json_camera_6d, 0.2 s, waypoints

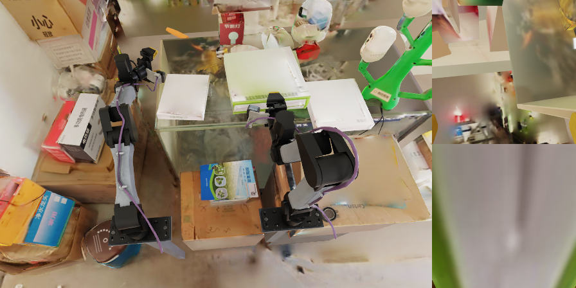R 203 -164 928, -5 -83 55, -4 -55 -83, 47. L -267 -368 1133, 56 -61 56, -10 62 78, 93. Camera 896, -2 -47 -88
{"right": {"position": [0.203, -0.164, 0.928], "rotation": [-0.998, 0.066, 0.003, -0.039, -0.549, -0.835], "gripper": 0.047}, "left": {"position": [-0.267, -0.368, 1.133], "rotation": [0.821, 0.490, -0.292, -0.096, 0.624, 0.776], "gripper": 0.093}}

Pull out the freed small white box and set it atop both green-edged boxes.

{"right": {"position": [0.203, -0.171, 0.916], "rotation": [-0.998, 0.060, -0.008, -0.023, -0.502, -0.865], "gripper": 0.004}, "left": {"position": [-0.246, -0.364, 1.153], "rotation": [0.815, 0.478, -0.328, -0.089, 0.662, 0.744], "gripper": 0.093}}
